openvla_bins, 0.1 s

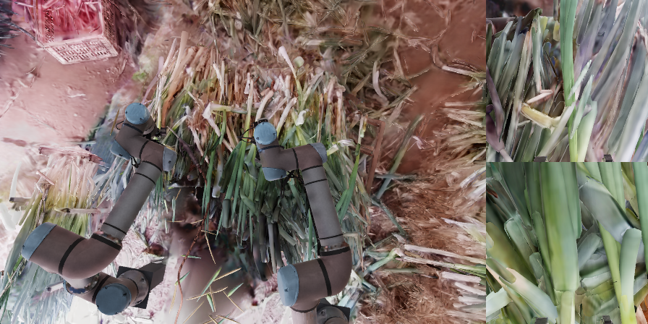R 107 -61 1351, 11 11 99, -93 -33 14, 41. L -395 -112 1379, -10 18 98, -99 2 -11, 41. Camera 1937, 0 -17 -99

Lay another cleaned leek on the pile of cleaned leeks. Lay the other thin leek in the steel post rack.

129 129 134 128 127 127 118 127 128 134 128 128 126 118
